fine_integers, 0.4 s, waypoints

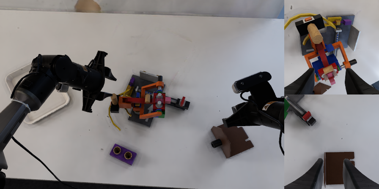R 273 -249 234, 45 17 -88, 40 -92 3, 24. L 333 114 209, 27 -40 -87, 90 -20 37, 39. Camera -1 -14 873, 43 4 -90, 6 -100 -2
27277,-24881,23384,-29094,-6218,-7458,2424,33311,11376,20917,21119,15749,-357,3933

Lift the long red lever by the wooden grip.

23510,-30663,24684,-30242,162,-9723,2320,33394,3596,17193,18498,19173,-3946,4042
